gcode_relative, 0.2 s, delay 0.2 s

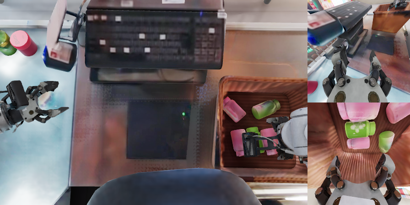R 275 -375 112, 4 -13 -99, 100 3 4, 111. L 415 267 187, 38 -91 -16, -92 -37 -11, 65. Camera 193 7 958, 24 -1 -97, -4 -100 0

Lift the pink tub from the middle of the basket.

T1 G91 G1 X-0.3 Y-0.5 Z-2.6 A0.1 B-0.1 C0.2 S109.7
T2 G91 G1 X0.6 Y-1.4 Z-0.2 A0.0 B0.0 C0.0 S64.9
